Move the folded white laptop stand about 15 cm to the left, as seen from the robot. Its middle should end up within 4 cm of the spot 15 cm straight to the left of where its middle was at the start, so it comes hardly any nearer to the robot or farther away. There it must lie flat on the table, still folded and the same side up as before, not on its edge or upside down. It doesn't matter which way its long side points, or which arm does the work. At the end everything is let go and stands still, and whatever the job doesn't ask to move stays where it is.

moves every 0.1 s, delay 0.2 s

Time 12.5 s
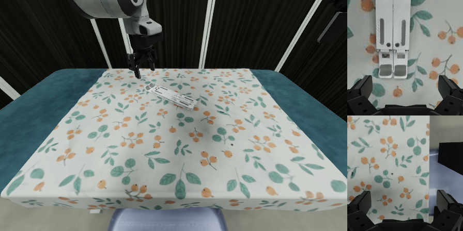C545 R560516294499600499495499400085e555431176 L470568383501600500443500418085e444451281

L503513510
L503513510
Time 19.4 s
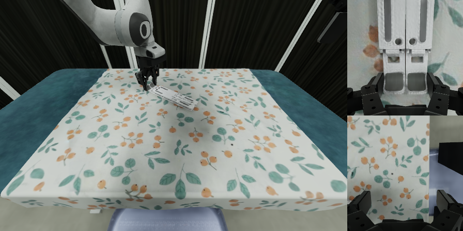C545 R560516294499600499495499400085e555431176 L472588390500600500440500420054e446466291

L494485500
L480480500
L466478499
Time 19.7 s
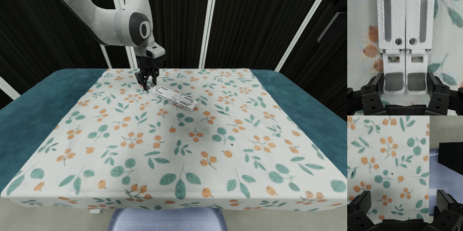C545 R560516294499600499495499400085e555431176 L472588390500600500440500420054e446466290

L462481498
L455487496
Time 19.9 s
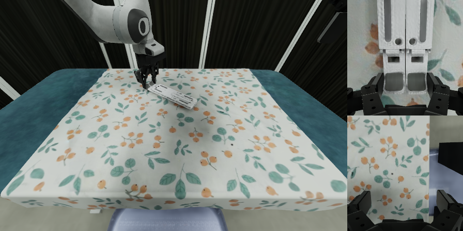C545 R560516294499600499495499400085e555431176 L470585391500600501440501420054e445464290

L454492495
L453496494
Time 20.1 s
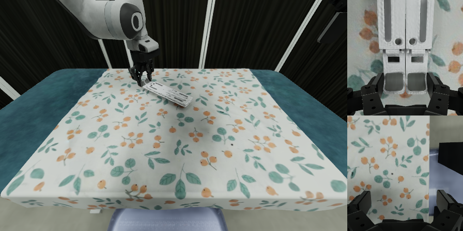C545 R560516294499600499495499400085e555431176 L464582391500600501440501420054e443462289

L466498496
L466501497
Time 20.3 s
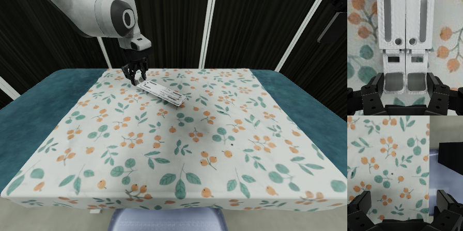C545 R560516294499600499495499400085e555431176 L457581391499600501440500420054e440460288

L468503498
L468505499
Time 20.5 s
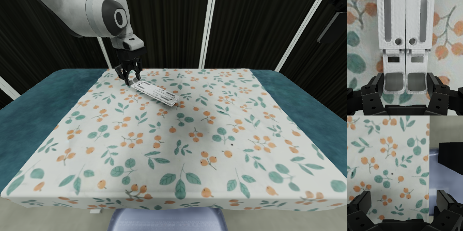C545 R560516294499600499495499400085e555431176 L450581390499600500440500420054e437459288

L471504500
L476506501
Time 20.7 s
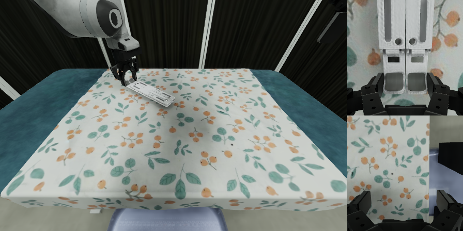C545 R560516294499600499495499400085e555431176 L446581390499600500440499420054e436459288

L481508501
L486509502
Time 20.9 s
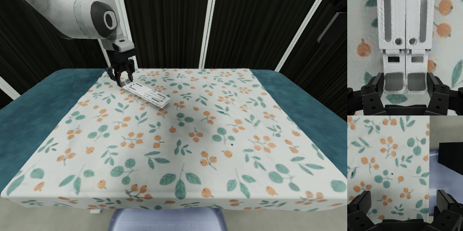C545 R560516294499600499495499400085e555431176 L441582389499600500440499420054e434459288

L489509502
L491509503
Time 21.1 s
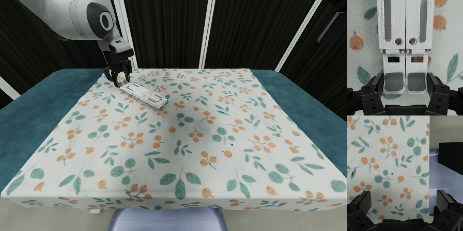C545 R560516294499600499495499400085e555431176 L438583389499600500440499420054e433459288

L492509504
L494511505
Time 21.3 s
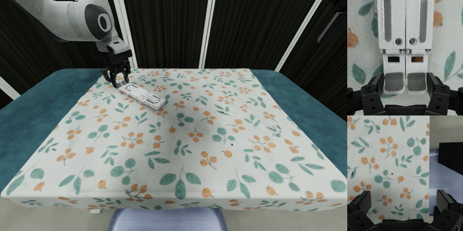C545 R560516294499600499495499400085e555431176 L436584388499600499440499420054e432459288

L495513505
L496515506
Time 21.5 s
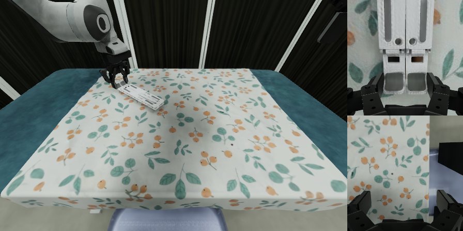C545 R560516294499600499495499400085e555431176 L435584388499600499440499420054e432459288

L497513506
L498511506
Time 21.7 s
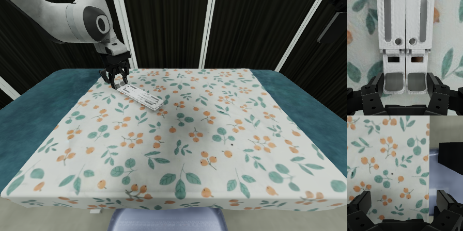C545 R560516294499600499495499400085e555431176 L435585388499600499440499420054e431459288

L498508507
L499506507
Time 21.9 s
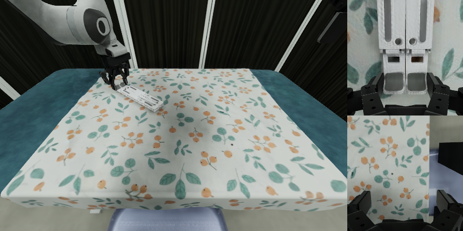C545 R560516294499600499495499400085e555431176 L434586388499600499440499420054e431460288

L499505507
L499505507
